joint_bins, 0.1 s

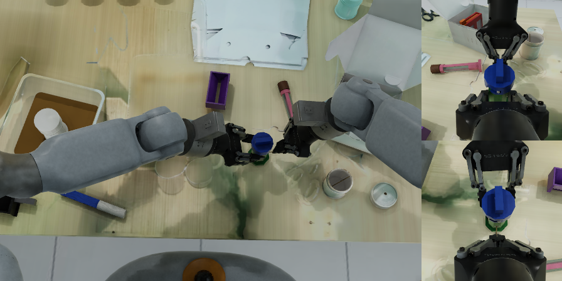R joints 16 45 -85 78 36 -8 -48, 482 -158 29, -5 42 -91, 99 12 0, 1. L joints -2 -61 70 -84 -57 20 17, 479 -120 49, 13 -70 -70, -98 -18 0, 34. Camera 91 -19 1251, 32 1 -95, 3 -100 0

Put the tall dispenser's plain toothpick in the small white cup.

128 128 128 128 128 128 128 0 128 128 128 128 128 128 128 0
